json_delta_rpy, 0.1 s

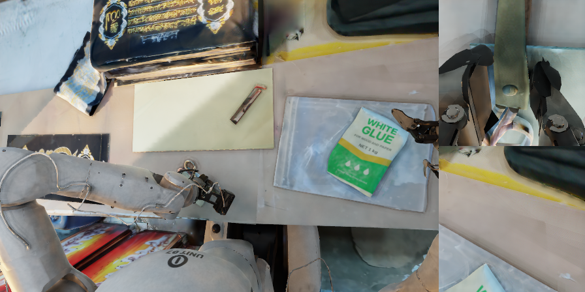R 455 -442 237, 89 37 -27, 39 -92 2, 120. L 225 104 15, -1 0 -100, -91 42 1, 23. Camera 300 -199 818, 8 30 -95, 3 -95 -30

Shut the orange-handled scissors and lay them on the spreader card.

{"left": {"position": {"x": 0.8, "y": 0.1, "z": -0.1}, "rotation": {"roll": -0.4, "pitch": 0.0, "yaw": -0.1}, "grip": 0.39}}
